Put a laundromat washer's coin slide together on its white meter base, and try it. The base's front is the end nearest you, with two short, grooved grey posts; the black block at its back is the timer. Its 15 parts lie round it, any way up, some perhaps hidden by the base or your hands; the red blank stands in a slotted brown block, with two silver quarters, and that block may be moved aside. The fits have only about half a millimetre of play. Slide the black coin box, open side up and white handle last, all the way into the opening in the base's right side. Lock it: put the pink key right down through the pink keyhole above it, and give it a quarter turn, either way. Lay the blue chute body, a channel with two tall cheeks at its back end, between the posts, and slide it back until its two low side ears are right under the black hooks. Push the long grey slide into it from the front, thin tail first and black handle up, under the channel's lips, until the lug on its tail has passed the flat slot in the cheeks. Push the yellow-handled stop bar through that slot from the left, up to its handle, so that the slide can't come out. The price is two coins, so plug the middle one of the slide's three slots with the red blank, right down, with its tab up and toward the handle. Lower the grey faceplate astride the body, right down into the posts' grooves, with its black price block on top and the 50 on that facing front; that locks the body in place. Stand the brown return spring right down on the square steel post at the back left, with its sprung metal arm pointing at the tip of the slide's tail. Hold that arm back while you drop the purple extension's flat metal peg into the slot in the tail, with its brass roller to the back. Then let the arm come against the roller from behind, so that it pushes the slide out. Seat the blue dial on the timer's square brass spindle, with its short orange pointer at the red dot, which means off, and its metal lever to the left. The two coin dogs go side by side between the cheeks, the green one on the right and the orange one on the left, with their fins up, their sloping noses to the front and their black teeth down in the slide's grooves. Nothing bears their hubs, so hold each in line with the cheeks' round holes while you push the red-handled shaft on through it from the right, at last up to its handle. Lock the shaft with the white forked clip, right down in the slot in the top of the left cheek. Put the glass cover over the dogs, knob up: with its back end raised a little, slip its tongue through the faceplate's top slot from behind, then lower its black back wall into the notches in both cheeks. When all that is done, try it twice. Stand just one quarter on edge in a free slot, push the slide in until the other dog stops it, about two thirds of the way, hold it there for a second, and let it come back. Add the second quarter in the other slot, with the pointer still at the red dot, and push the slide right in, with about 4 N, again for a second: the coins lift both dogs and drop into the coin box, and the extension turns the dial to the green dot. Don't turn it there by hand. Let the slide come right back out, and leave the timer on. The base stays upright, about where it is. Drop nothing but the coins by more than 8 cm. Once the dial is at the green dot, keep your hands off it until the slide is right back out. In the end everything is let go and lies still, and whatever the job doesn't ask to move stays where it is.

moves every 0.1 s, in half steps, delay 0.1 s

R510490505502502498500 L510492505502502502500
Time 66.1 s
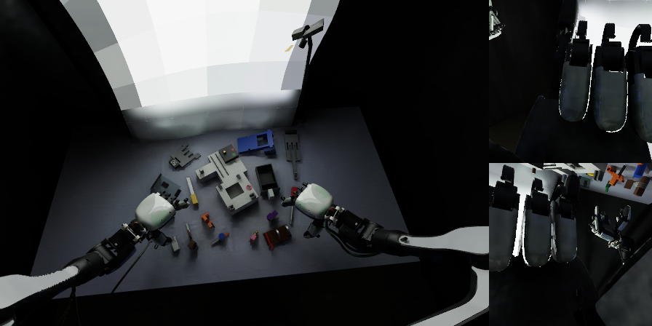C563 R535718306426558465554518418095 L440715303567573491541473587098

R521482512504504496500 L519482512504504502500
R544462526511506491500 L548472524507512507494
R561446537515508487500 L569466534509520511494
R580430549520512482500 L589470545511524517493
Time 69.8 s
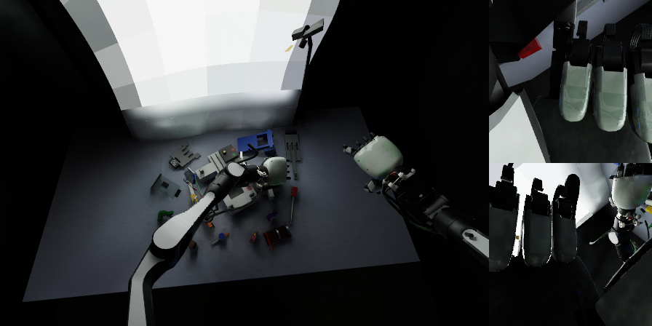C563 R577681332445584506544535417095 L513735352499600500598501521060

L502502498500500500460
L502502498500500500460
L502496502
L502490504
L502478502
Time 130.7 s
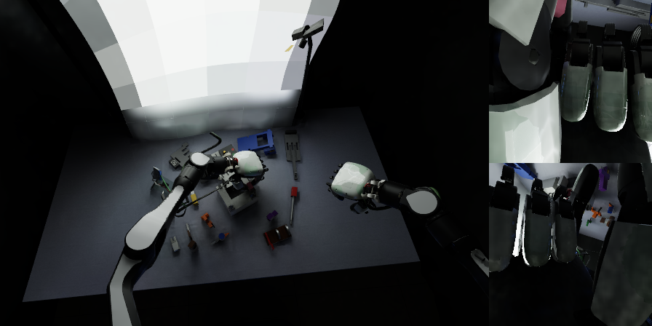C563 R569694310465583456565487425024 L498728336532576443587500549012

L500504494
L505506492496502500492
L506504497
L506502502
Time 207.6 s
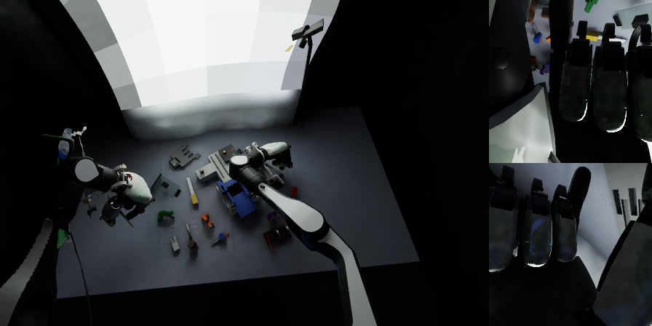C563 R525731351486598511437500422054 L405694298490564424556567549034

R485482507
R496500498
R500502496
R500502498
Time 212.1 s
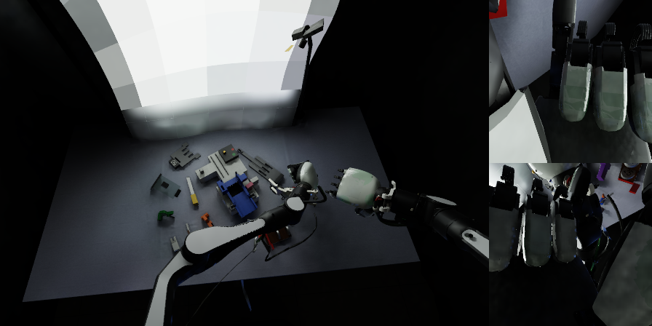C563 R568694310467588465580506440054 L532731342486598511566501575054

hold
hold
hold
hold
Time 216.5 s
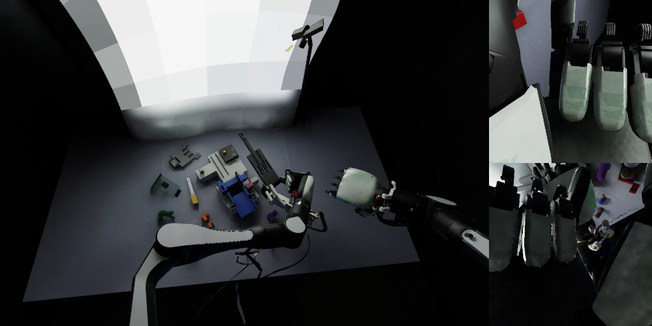C563 R568694310467588465580506440054 L518711325451579536576519562042

L486508380497514490490
L490512381486510475490
L494518383479508466490
L495522385475508462490
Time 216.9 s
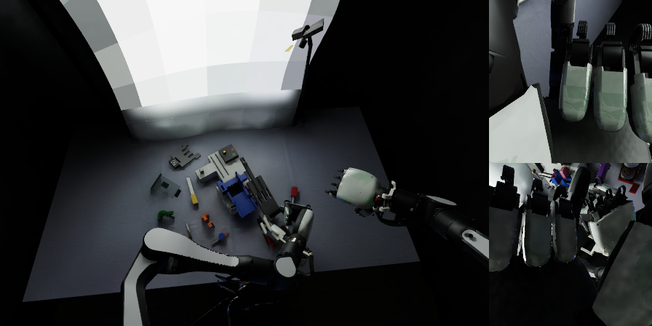C563 R568694310467588465580506440054 L517714301466589532582512555042

L494532399475506466490
L493540413476506472490
L486542451484504481490
L479542482491502489490
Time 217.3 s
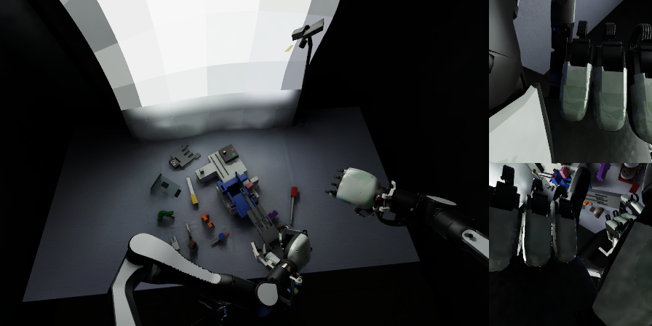C563 R568694310467588465580506440054 L517722283488598516586502551042

L484524501
L490510505
hold
hold
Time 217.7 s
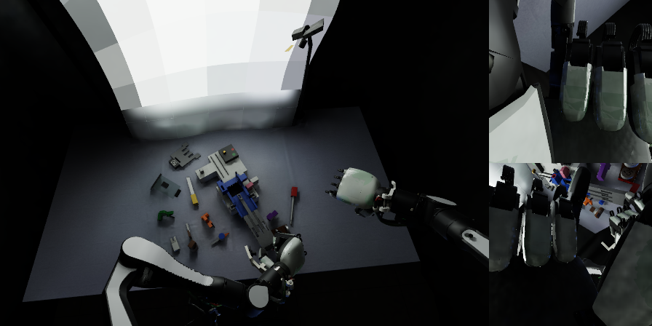C563 R568694310467588465580506440054 L514725284489598516586501552042

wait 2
L502500498
L500504500498500500490
L500508502
L498506502
L498504500
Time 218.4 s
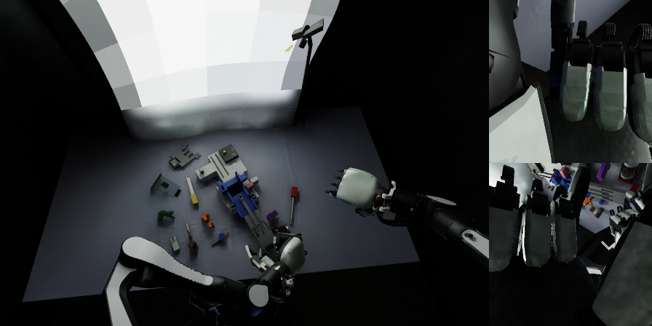C563 R568694310467588465580506440054 L515725284489598515586501551042

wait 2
L498500496498500500490
L498498496
L496500500
L498500502
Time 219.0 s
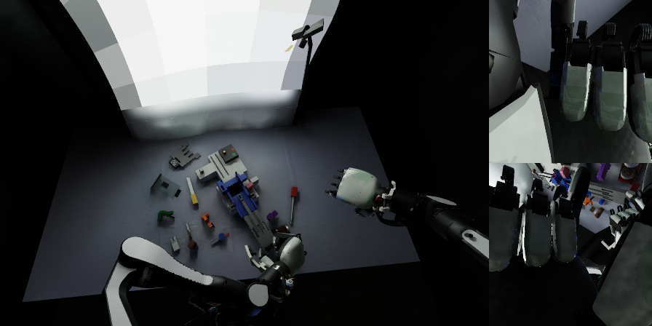C563 R568694310467588465580506440054 L515725284489598515586502551042

L496500506
L495500508
L493500509
L493500509
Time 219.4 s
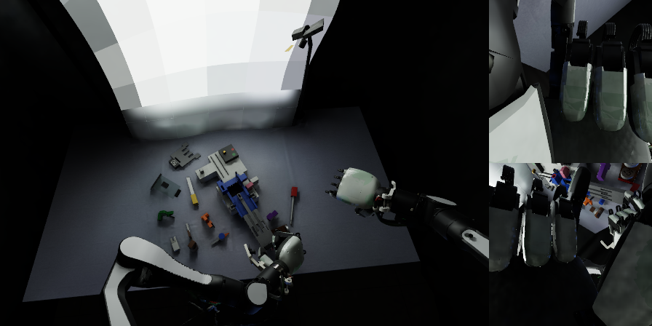C563 R568694310467588465580506440054 L514725285489598515586502551042

L493500509
L493500509
L496500506
L496502504
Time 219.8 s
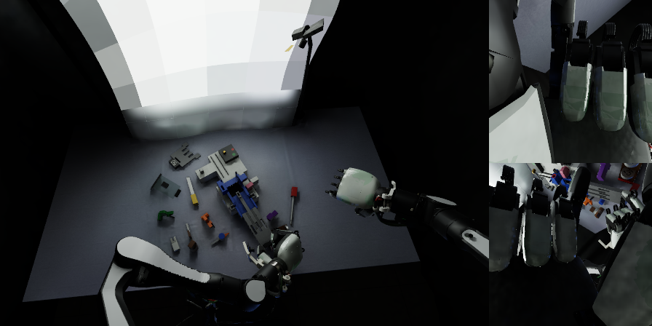C563 R568694310467588465580506440054 L513725287489598515586502551042

hold
hold
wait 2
L496500506
L493500511
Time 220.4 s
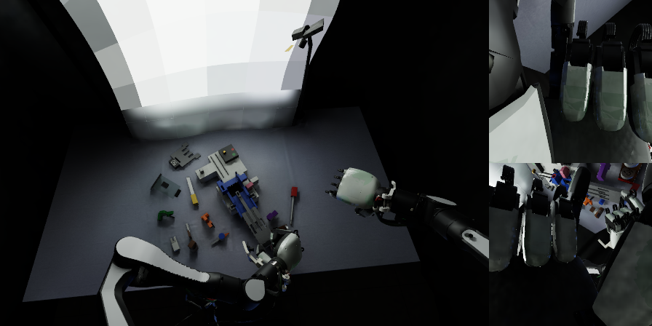C563 R568694310467588465580506440054 L513725287489598514586502551042

L486500523
L481500531
L479500532
L481500531
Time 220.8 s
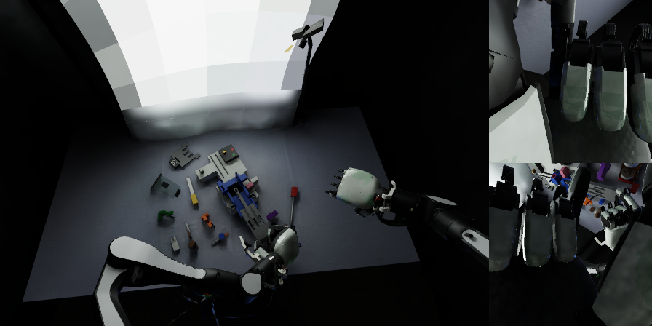C563 R568694310467588465580506440054 L510725291489598514586502551042

L486500521
L489502515
L493502513
L493502513
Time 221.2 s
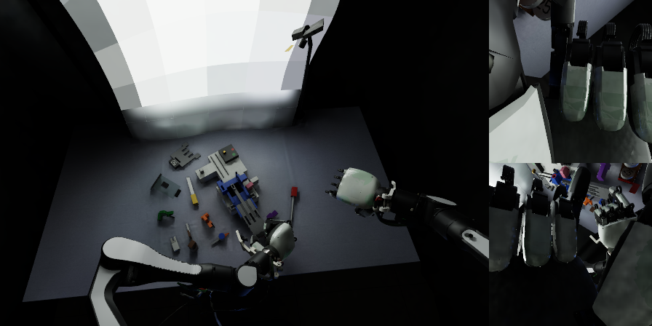C563 R568694310467588465580506440054 L508726294489598514586502551042

L491504511
L489504515
L488502519
L486500519
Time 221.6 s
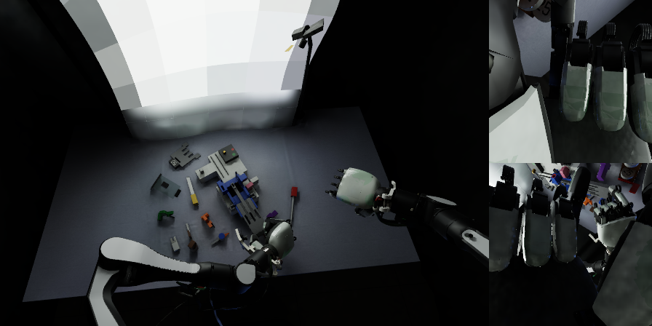C563 R568694310467588465580506440054 L508726295490599514586502551042

L489500515
L495500508
L496500506
L498500504
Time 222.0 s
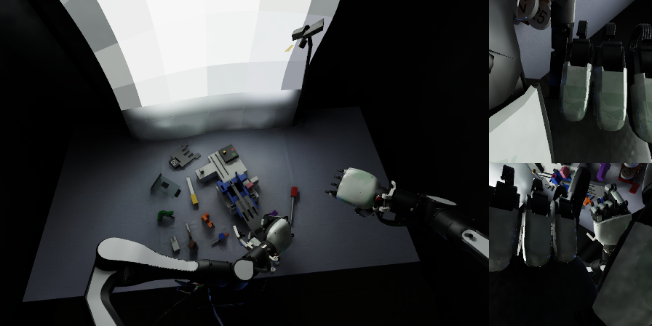C563 R568694310467588465580506440054 L507726297490598514586502551042

L498500504
L498500504
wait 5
L498500502
L493500509
L489500515498498500490
L486500519
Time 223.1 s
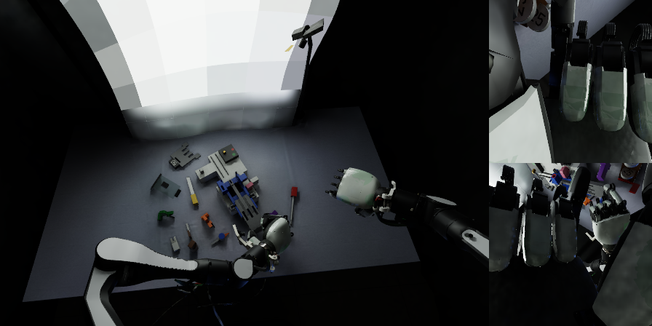C563 R568694310467588465580506440054 L506726299490598514586502551042

L489500517
L491500513
L493500509
L493500509
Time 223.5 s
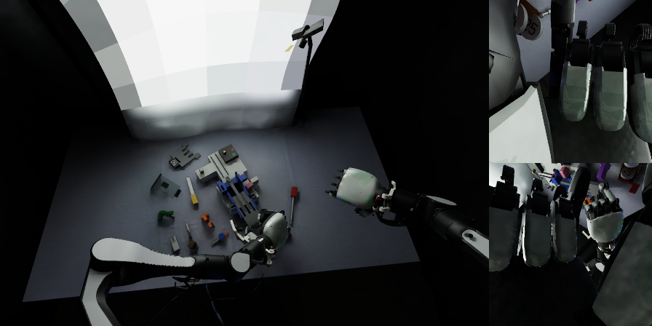C563 R568694310467588465580506440055 L504726302489599514586502552042

L491500511
L493500509
L498500504
hold
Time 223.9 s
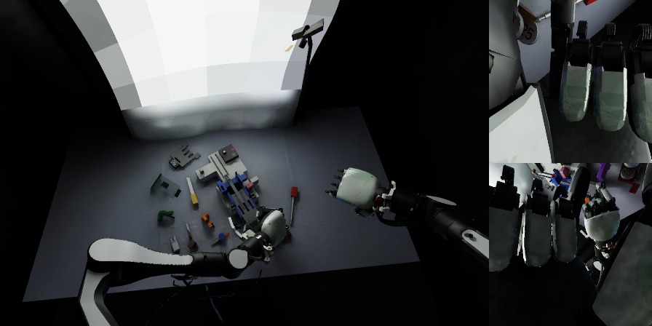C563 R568694310467588465580506440055 L503726304489599514586502552042

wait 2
L500500500500500500518
L500500500500500500518
L500500500500500500515
L500502498500500500510
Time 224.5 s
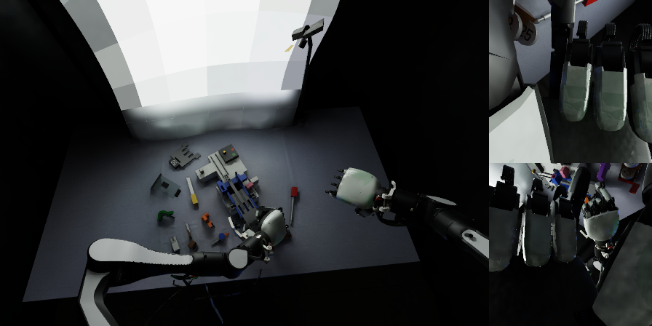C563 R568694310467588465580506440055 L503726304489598514585502552047

L502502496498502500507
L502502496498502500505
L500502496498500500505
L500502498500500500505
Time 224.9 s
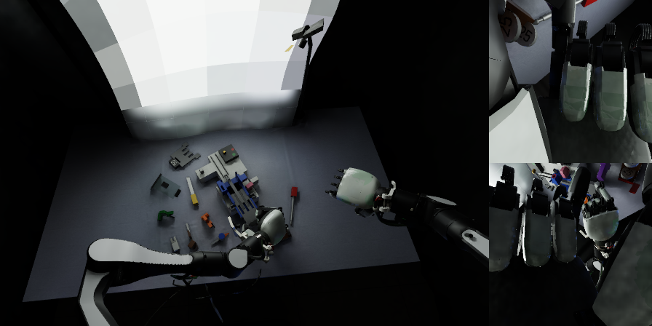C563 R568694310467588465580506440055 L503726304489598514585502552050

L502500494
L507496493
L511488487500502498500
L516480479
L523462470
L525450462
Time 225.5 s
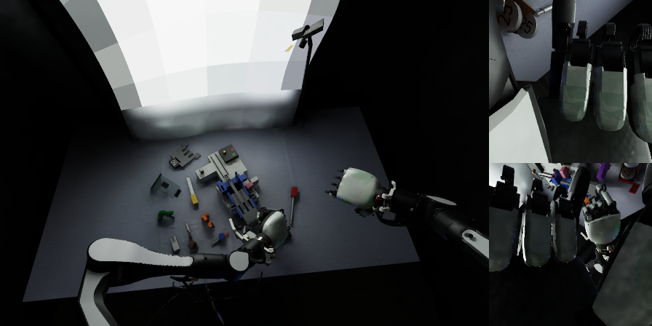C563 R568694310467588465580506440055 L504723302489598514586502552050

L522464472
L511486485
L500500496
hold
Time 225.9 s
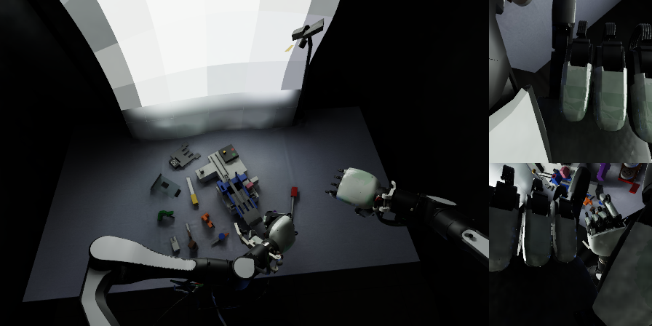C563 R568694310467588465580506440055 L508717297491598514586501551050

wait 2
R494496500 L474492502498498500500
R490494499500498502500 L448482504496496498500
R477492506502492504496 L427476504494494496500
R469494507501490506500 L421470506497494494500
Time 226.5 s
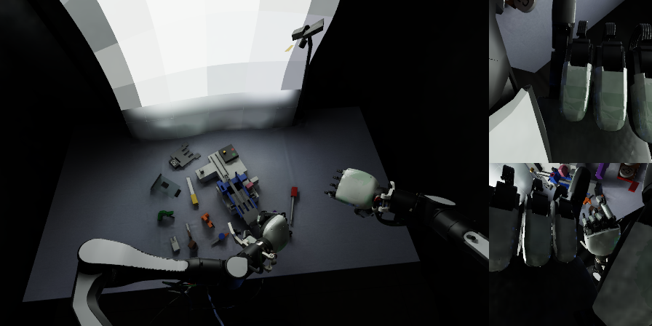C563 R567694309468587462581504442055 L500715297491599512585501552051

R464492517505490506500 L423472506497494494500
R452498522505488506500 L423472506496494496500
R441502529507484507500 L421470506496494496500
R431502532509482509500 L419470503496494496500
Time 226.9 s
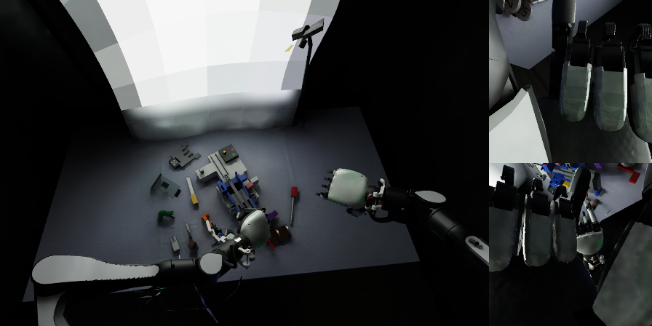C563 R559694311469586460586507449055 L487710298495600508584500555051

R450502524507486509500 L442478503498496498500
R446504522507484509493 L442480503496494496500
R436508521505482506493 L436478501495496494500
R422508524507478507495 L422474502497494494500
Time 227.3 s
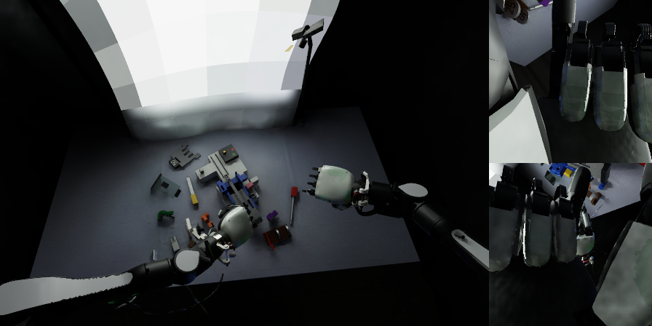C563 R549695315470587461590513459050 L476707297499600505583499556051

R440504517506484504500 L441482505498494498500
R440502517506486504500 L443484507500496500500
R434502521508482505500 L446484502496496496500
R420500521509480507500 L431482506498494496500
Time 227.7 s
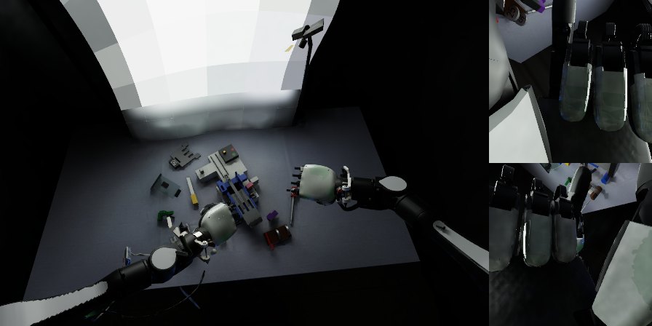C563 R538696318472588462594516470049 L465704297501600502581498558051

R439500513506484504500 L447486510
R439498511506484504495 L457488508
R432494516510482503495 L466490503500500498500
R420492517512480505500 L464490501498498496500
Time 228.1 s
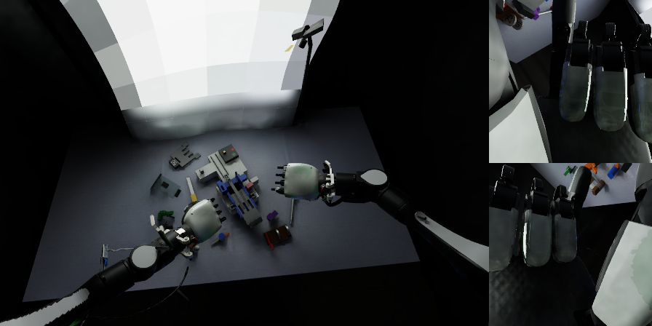C563 R528695320474589463596519480047 L457702298502600501579498561051

R439494511508486505500 L470492502
R439494509506486502500 L464494501498496498500
R433492512510484501500 L458494499
R419486513512480503500 L448492498496496496500
